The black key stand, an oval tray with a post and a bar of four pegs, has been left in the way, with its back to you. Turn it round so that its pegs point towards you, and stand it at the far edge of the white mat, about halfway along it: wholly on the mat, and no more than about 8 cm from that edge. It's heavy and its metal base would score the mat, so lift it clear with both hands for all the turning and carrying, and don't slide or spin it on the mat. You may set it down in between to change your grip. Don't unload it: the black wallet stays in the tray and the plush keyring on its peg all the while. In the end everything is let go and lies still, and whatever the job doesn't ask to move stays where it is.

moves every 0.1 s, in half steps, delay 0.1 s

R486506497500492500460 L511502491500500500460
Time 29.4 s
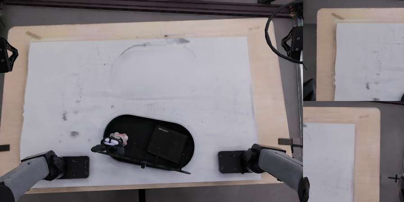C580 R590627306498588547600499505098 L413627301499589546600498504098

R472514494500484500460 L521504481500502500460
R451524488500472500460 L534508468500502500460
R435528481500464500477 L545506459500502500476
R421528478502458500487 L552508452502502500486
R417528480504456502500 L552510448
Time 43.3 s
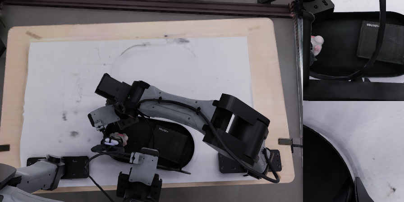C580 R471698270458588479455500589005 L496668236509586551598500482010

R504442504498508498496 L502442500
R502416504500508500496 L500418500
R500408506500508500496 L502410502
R499410510504506502496 L504414506506502496490
R499430512504506502496 L503436510508500495490
R501448510504506502496 L505454510508500495490
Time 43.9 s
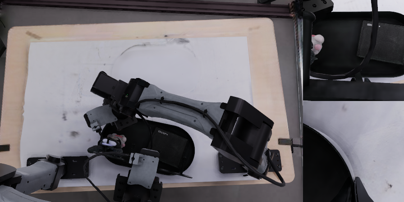C580 R470690268459588477455503589005 L495659235507588548598502481010

R503460510504506502496 L507466509509500493490
R503462510504504502496 L509468509509500493490
R503462510504506502496 L507468509509500493490
R503462510504506502496 L507468509509500493490
R503462510506506502496 L509468509509500493490
R503462510506506500496 L509468509509500493490
R503462510504506502496 L509468509509500493490
R503462510504506502496 L509468509509500493490
R503462510504506502496 L509468509509500493490
R503464510506504502496 L507470509508500495490
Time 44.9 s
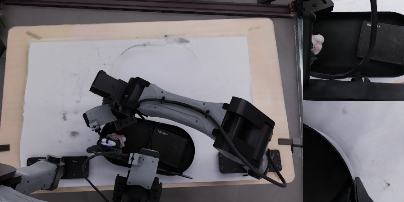C580 R471689268459588476455503589005 L496658235508588547598502481010

R501466512506504502496 L507474511508500495490
R499472514506504502496 L505482510508500495490
R497476514506504502496 L505488510508500497490
R497478514506504502496 L505490510508500495490
R499478514506504502496 L505490510508500495490
R499478514506504502496 L505490510508500495490
R499478514506504502496 L505490510508500495490
R499478514506504502496 L505490510508500495490
R499478514506504502496 L505490510508500497490
R497478514506504502496 L505490510508500497490
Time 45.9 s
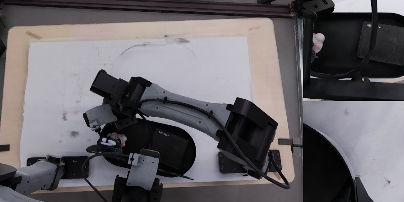C580 R471687268459588477456503590005 L496656235508588547598501480010

R497482510506502502496 L505492508508500497490
R498486506 L506494506506500496490
R498490502 L508494505504500494490
R496490500 L508496505
R496492500 L508496505
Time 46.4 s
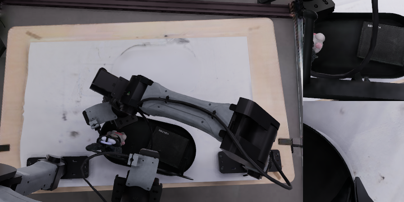C580 R471686269458588479457501590005 L495655236508587549598502480010

R498492502 L508496505
R498492504502502502496 L506496506502502496490
R503492518502510502496 L501496514502510496490
R508492531502518502496 L497498520502516496490
R517496549500530502496 L490500531502530494490
R526500560500538500496 L485502537500538496490
R531504566498544502496 L483506543500544496490
R533504567500546502496 L483506545500548498490
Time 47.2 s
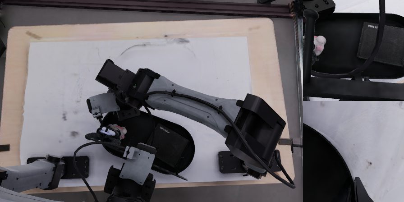C580 R475685279456589487474501597005 L492654241518586548593501463010

R537506565500548502496 L485508545498552498490
R540506563500548502496 L487510543496552498490
R544506557500548500496 L491510541494554498490
R548508552500546498496 L493512540494554498490
R553508546498546498496 L497514538492556497490
